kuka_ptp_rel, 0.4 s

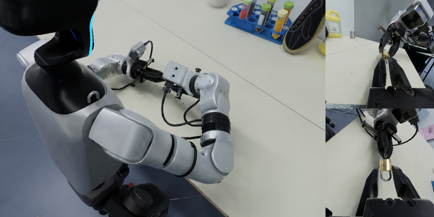R joints -45 -41 38 -2 6 -1 60, 281 9 93, 5 81 -58, 82 30 49, 23. L joints -14 22 -2 11 -31 3 -71, 273 45 88, 29 -95 11, -95 -26 19, 7. Camera -121 -357 669, 43 44 -79, 71 -70 0

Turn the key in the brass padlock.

R: PTP_REL {A1 0.01, A2 0.19, A3 0.13, A4 0.03, A5 -0.01, A6 0.03, A7 0.10}
R: GRIP(0.0)
L: PTP_REL {A1 2.70, A2 5.44, A3 -1.68, A4 -15.54, A5 8.05, A6 5.31, A7 9.63}
L: GRIP(29.4)
